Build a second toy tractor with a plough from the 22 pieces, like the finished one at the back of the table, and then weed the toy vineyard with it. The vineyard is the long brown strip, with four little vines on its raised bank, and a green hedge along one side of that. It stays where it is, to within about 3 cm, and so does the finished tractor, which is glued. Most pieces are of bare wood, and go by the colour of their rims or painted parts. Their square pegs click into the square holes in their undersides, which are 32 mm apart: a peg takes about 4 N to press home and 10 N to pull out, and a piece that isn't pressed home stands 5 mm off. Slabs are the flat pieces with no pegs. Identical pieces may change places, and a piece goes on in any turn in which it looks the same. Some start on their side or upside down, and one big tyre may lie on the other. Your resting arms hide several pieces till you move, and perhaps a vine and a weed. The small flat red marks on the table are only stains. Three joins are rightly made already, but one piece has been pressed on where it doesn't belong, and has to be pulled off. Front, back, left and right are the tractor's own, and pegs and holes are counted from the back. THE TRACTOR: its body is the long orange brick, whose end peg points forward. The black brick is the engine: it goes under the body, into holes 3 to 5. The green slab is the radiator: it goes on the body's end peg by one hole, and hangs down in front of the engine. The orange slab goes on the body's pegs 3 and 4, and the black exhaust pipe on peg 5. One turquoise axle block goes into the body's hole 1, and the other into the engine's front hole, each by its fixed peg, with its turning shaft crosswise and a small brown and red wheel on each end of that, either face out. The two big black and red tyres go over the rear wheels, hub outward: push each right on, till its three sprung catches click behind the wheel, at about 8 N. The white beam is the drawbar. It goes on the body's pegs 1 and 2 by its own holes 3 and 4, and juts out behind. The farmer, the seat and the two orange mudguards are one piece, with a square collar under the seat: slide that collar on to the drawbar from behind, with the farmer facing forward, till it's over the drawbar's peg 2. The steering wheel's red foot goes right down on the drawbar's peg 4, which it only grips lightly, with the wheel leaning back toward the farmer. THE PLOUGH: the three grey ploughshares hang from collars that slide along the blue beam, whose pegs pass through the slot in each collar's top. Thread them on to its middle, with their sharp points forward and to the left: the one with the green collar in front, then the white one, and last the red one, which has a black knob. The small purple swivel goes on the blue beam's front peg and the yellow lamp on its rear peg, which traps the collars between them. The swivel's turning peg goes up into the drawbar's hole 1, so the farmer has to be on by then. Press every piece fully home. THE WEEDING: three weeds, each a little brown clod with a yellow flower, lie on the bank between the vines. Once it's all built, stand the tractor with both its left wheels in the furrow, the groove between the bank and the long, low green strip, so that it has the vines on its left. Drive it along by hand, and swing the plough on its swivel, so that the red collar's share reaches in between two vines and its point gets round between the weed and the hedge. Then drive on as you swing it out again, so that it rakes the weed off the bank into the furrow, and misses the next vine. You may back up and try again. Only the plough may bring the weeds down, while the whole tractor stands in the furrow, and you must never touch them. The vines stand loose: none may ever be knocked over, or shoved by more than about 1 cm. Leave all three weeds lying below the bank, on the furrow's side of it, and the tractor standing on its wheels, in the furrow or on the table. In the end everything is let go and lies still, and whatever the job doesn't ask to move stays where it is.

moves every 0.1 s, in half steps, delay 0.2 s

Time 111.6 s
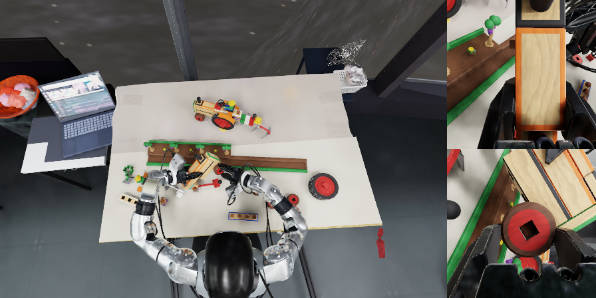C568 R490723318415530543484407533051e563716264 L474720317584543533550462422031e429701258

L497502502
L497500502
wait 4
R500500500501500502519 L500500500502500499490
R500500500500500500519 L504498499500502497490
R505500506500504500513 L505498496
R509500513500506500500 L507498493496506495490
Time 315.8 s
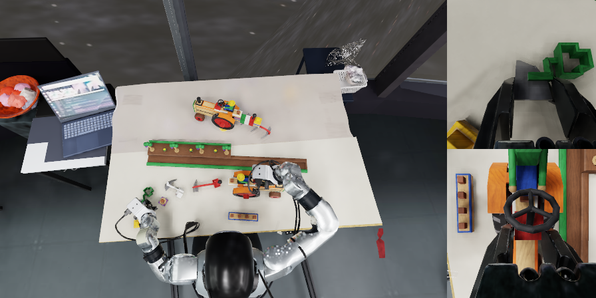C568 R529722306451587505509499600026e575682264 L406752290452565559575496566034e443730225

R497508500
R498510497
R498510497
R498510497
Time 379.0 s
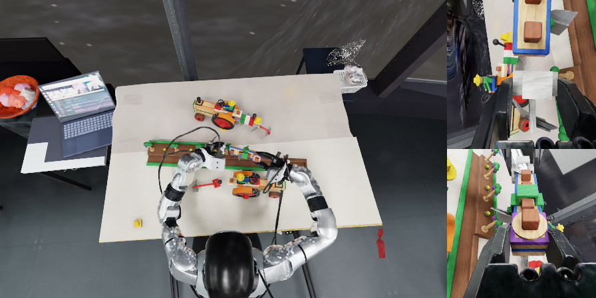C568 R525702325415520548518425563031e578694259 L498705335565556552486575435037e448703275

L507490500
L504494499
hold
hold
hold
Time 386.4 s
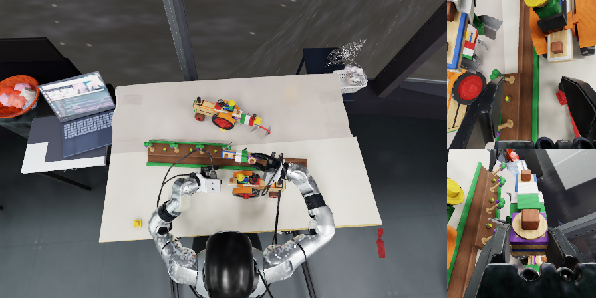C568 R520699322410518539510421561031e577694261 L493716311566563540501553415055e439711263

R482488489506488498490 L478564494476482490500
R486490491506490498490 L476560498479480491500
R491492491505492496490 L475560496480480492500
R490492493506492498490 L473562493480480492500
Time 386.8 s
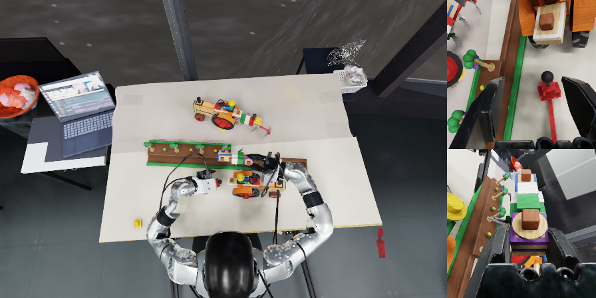C568 R516697319407517533505419558031e576694263 L490727310566564538513541410055e437715258

R493492493504494499490 L474550492484482495500
R494496495503496498490 L477542489488486497500
R495496496503496498490 L482534489489488498500
R496496498 L487530489490492497500
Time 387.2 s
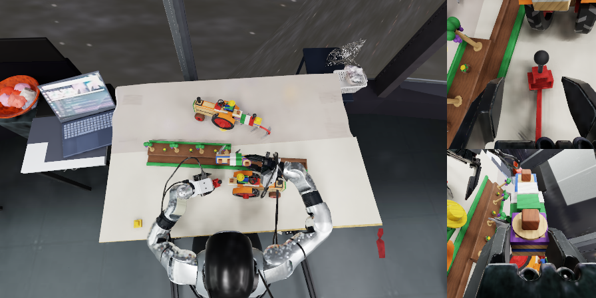C568 R514696318406517529503418557031e575694264 L486736309564566540525531408055e437719253

R496498498 L489526491492492499500
R499498498502498499490 L490524490492494499500
L490520490492494499500
R498498497 L490522490492494499500
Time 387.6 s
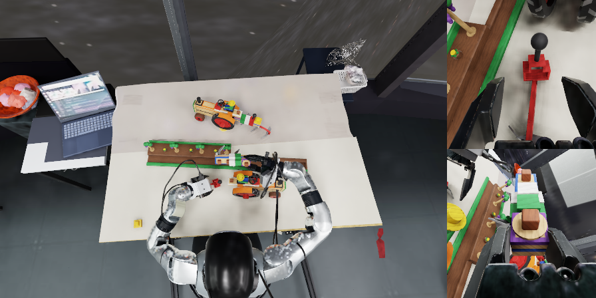C568 R514695318406517528501417556031e575694264 L483740308562567540531526409055e436721250

R497496500503498500490 L490522490492494499500
R497496500 L493518490494496499500
L494514492
L497510492
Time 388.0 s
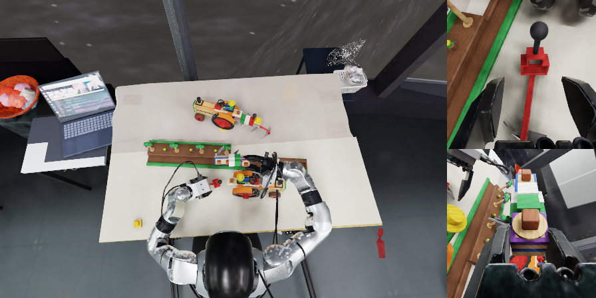C568 R513695317405517527501417555031e575694264 L482743307561568541534524409055e436721249

L500508493
L500508493
L499508491
L498506494
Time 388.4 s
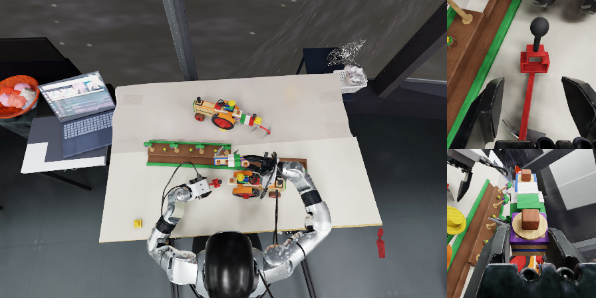C568 R513694317405517526500416555031e575694264 L481743307561568541535523409055e436722248

L499502496
hold
hold
hold
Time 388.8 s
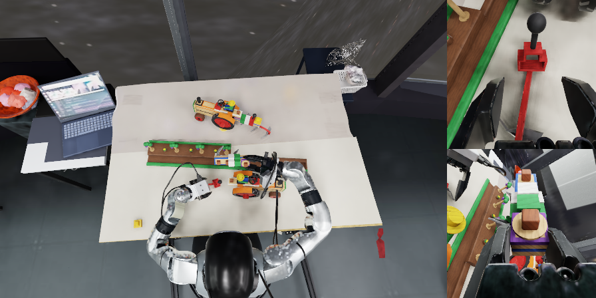C568 R513694317405517527500416555031e575694264 L481744307561568540535522409055e436722248

hold
L513516508
L523528515
L522528516
L519526516
L518522514
L518522514
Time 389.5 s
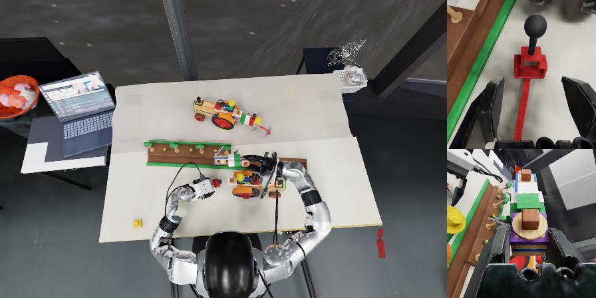C568 R513694317405517526500416555031e575694264 L485748308562568539535521409055e438723249

L514518512
L510512510
L509510509
L511510509
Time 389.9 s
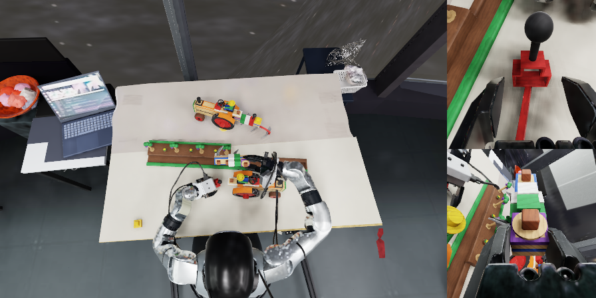C568 R513694317405517526500416554031e575694264 L487751310562568539535521409055e441724250

L514510509
L513510511
L509508509
L506506505503502500468
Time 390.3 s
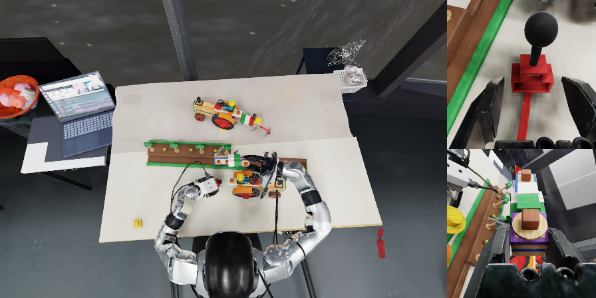C568 R513694317405517526500416554031e575694264 L489753311562568539535521409055e442725251

L505502504503502500468
L505500504503502500481
L504500502501502502487
L504500502501502502487
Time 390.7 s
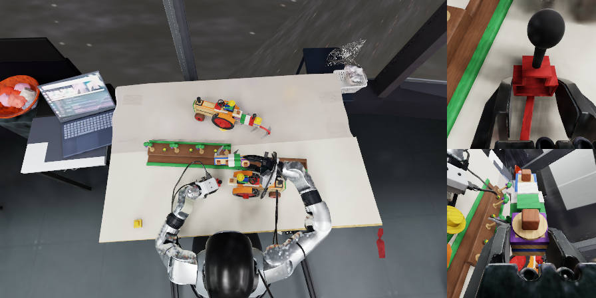C568 R513694317405517526500416554031e575694264 L489754311562568539534522409037e443725251

L504500502501500502487
hold
hold
hold
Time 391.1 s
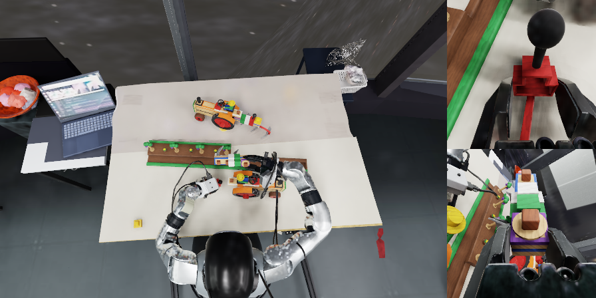C568 R513694317405517526500416554031e575694264 L490754311562568539534522409037e443725251

hold
hold
L500480500
L500460500
R502500499 L500436510508508497490
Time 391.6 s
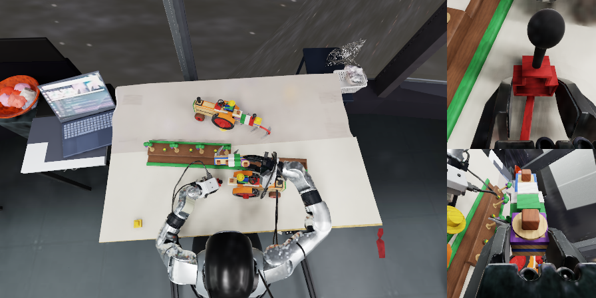C568 R513694317405517526500416554031e575694264 L490754311561568540534522409037e443725252

R505500496 L499422518515514494490
R505500496 L499430518515514494490
R508496497 L499428516520518493490
R508496497 L495422516523522494490
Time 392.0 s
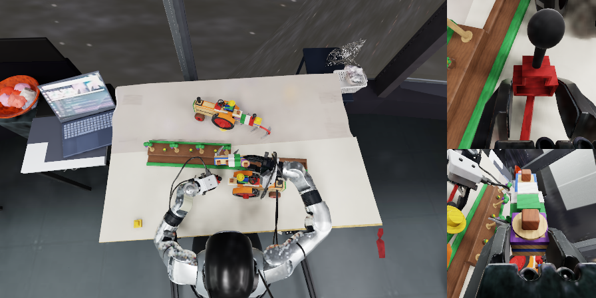C568 R513694317405517527500416554031e575694264 L489744314563566541531527409037e441722255

R508494497 L493426517521522492490
R508492497 L485426516521522492490
R509492499 L479424515524524492490
R507492500 L481436511521520492490
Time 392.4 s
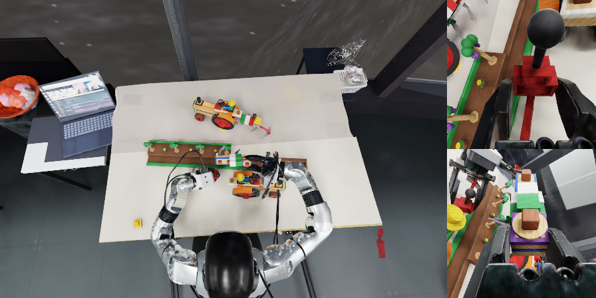C568 R514693317405517527500416554031e575693264 L489732317570559540520538410037e439718257

R507490503 L477434509523520491490
R508490504497500502490 L471426508527522490490
R505490504 L473436507524516492490
R502494503 L474436504529516492490
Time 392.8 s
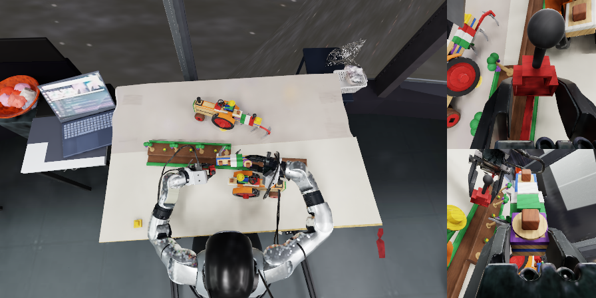C568 R515692316405518526499416555031e575693264 L485721319577552538510549413037e437715259

R498496501 L470428502535516490490
R496500501 L471416501542518489490
R496504501500500503490 L476418498543516491490e483474500
R496504501 L485442496530510493490e483476497
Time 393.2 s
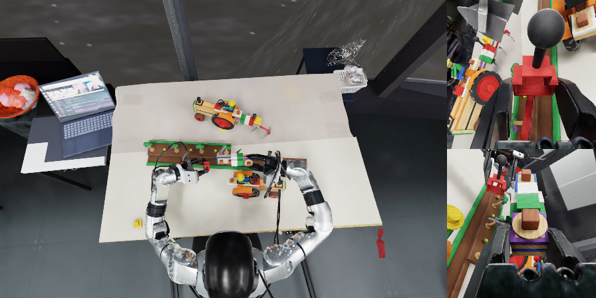C568 R515692317405517526500417555031e575693264 L481711320582542538504563422037e436712259

R492512499500498503490 L499452491526510491490
R492518499 L511456487523512491490
R490520497 L509454489524512492490
R493518497499498498490 L507458493521508492490
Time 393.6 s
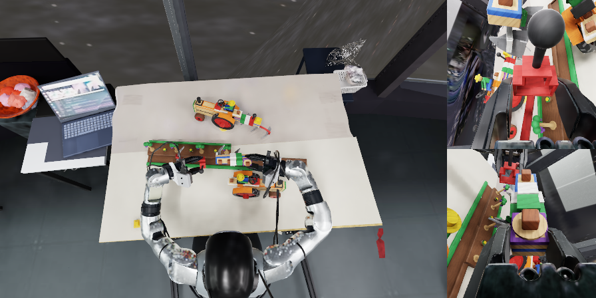C568 R514692317404515525501416555031e575693265 L479702319586533539501576435037e434709260

R495514496 L511470495514506492490
R498510497 L510480497508502494490e494490499
R500508500 L515484497505502496490e494490499
R499508498 L518488497
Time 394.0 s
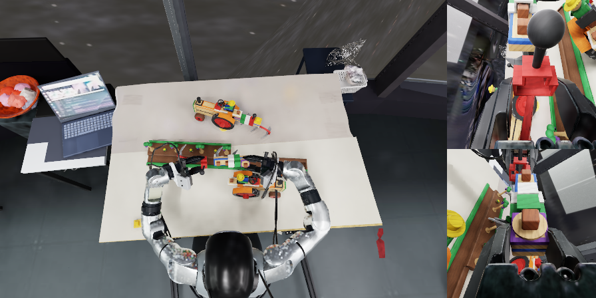C568 R513694316404515524500416554031e574694265 L481697318588526538501582443037e434709260

R499508498 L518488497502504496490
R499508498 L516490498
R499508498 L509492499
R499506498 L503492500
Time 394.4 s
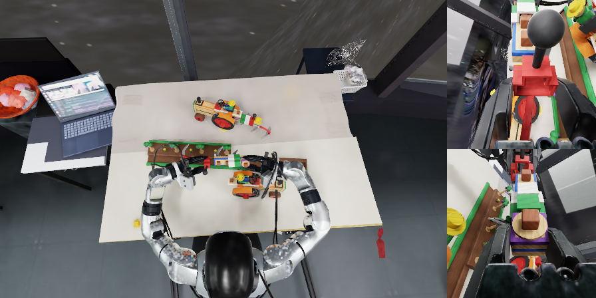C568 R513694316404515524500416554031e574695265 L484696317589526538500583444037e434708260

L498492501
L498492501
L498492501
L498492501
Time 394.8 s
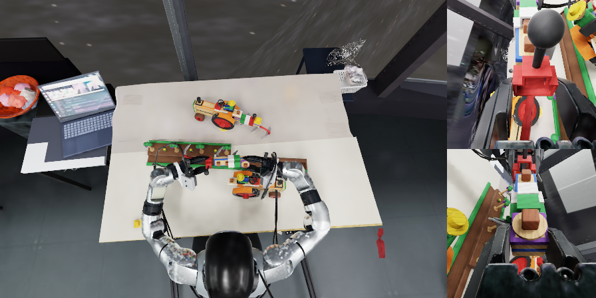C568 R513695316404516524500416555031e574695265 L485696317589525537500583444037e434709261

L497494500
L497496500
L497496500
L497496500
hold
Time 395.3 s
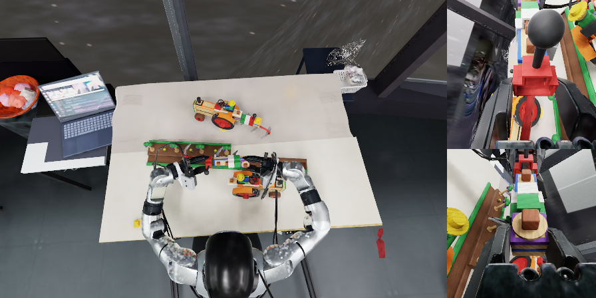C568 R513695316404516524500416555031e574695265 L485696317589525537500583444037e434708261

hold
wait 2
L506506501502500489490
L511510502503500480490
L510510503502502476490
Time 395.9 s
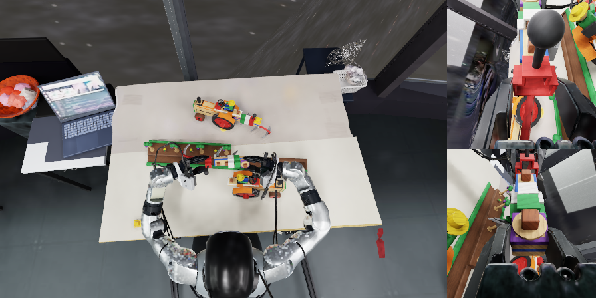C568 R513695316404516524500416555031e574695265 L485695317590524537501583444037e434709261

L507506503503502480490
L507504503501502487490
L510504500500502493490
L510504500
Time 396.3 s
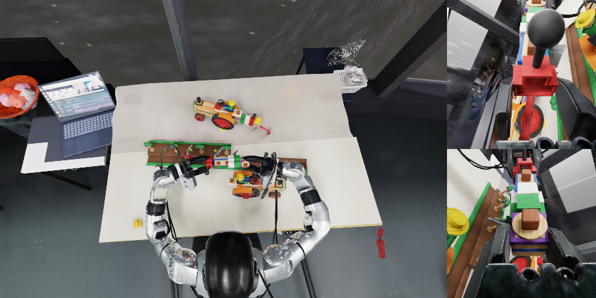C568 R513695316404516524500416555031e574695265 L487696318592512537511583446037e436713260

L512504499
L510502497
L510500497
L509498496
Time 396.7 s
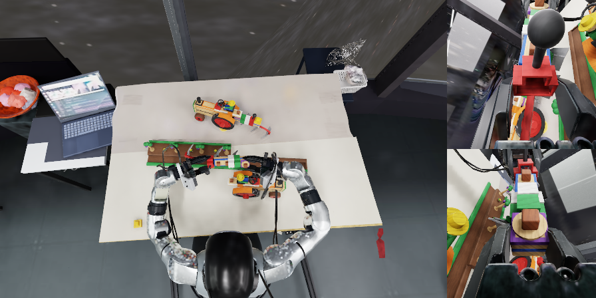C568 R513695316404516524500417555031e574695265 L487696318593509537514583446037e437713260

L508496497
L508494497
L506492495502500503490
L506492495501500509490
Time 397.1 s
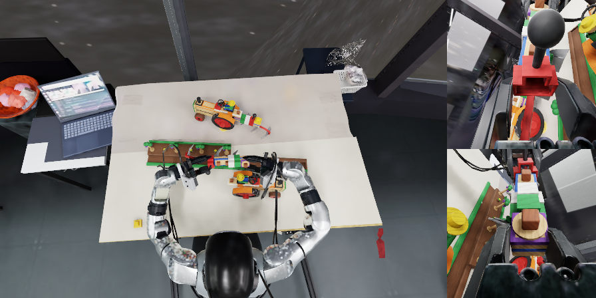C568 R513695316404515525501417555031e574695265 L488696318592510537513582445037e437713260

L508494497501500512490
L507496500501498514490
L507496500501498514490
L507498500501498514490
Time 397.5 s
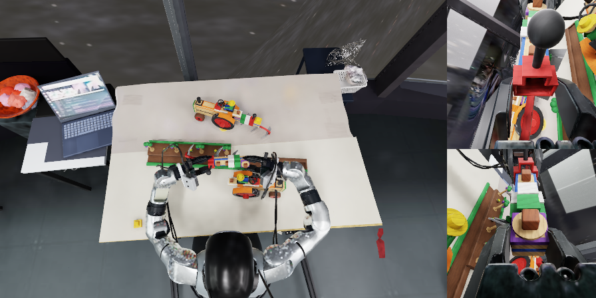C568 R513695316404515524501416555031e574695265 L488695317592514537509583445037e436712260

L507500500502498513490
L507502500503498508490
L507504503
L510502503
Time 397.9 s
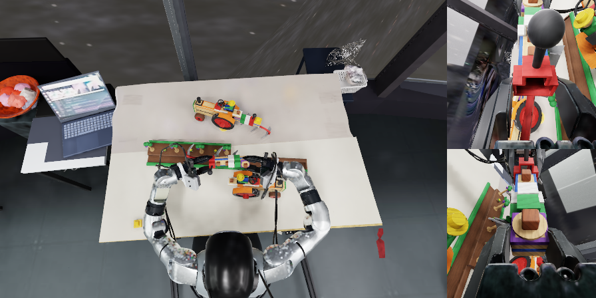C568 R513695316404516524500416555031e574695265 L489695317590522538504583444037e435710261

L511500502
L508500501
L507500500
L506498501
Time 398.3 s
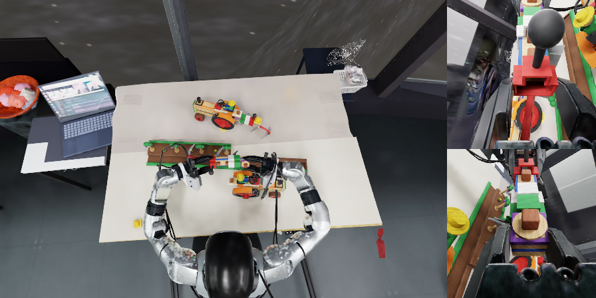C568 R513695316404516524500417555031e574695265 L489696318589522539503583445037e435710261

L506498501
L506500501
L506500501
hold
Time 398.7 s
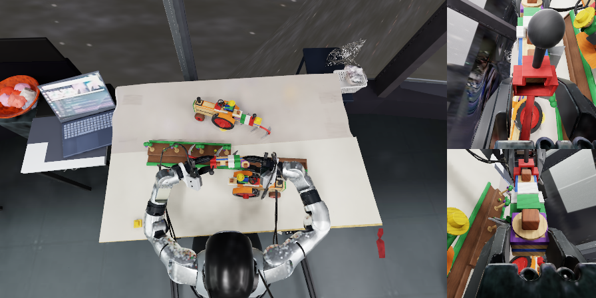C568 R513695316404516524500417555031e574695265 L490696318589522539503583445037e435710261

hold
hold
hold
L516500501
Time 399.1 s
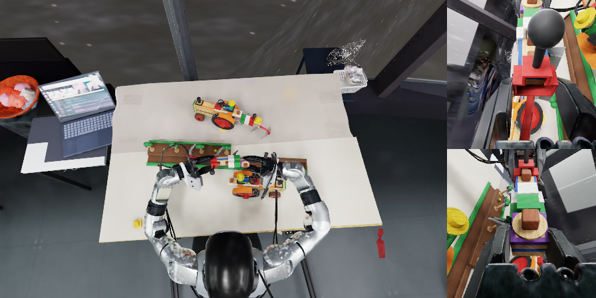C568 R513695316404516524500417555031e574695265 L490696318589522539503584445037e436710261

L528500502
L523500501
L521502502
L521502502
L526500501
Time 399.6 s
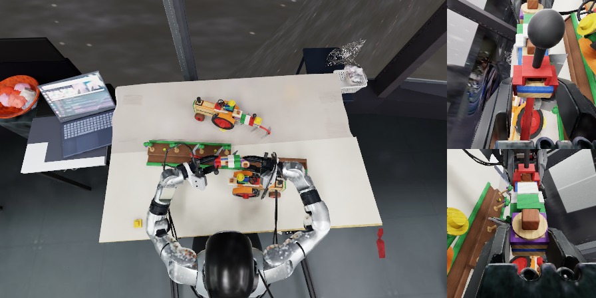C568 R513695316404516524500416555031e574695265 L494696318589522539503584445037e437710263

L516500501
L513500501
L513500501
L516500501
